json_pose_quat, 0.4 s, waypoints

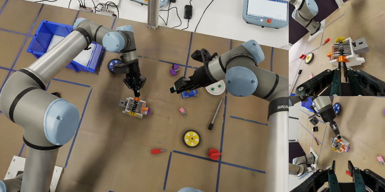R 535 -193 250, -28 61 -74, 31 -67 -67, 38. L 537 -24 84, -73 -34 -59, 5 84 -54, 9. Camera 256 -122 972, 30 7 -95, 22 -98 0
{"right": {"position": [0.535, -0.193, 0.250], "rotation": [0.351, -0.911, -0.201, 0.076], "gripper": 0.038}, "left": {"position": [0.537, -0.024, 0.084], "rotation": [0.376, -0.133, -0.882, 0.251], "gripper": 0.009}}

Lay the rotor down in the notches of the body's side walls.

{"left": {"position": [0.537, -0.024, 0.078], "gripper": 0.000}}
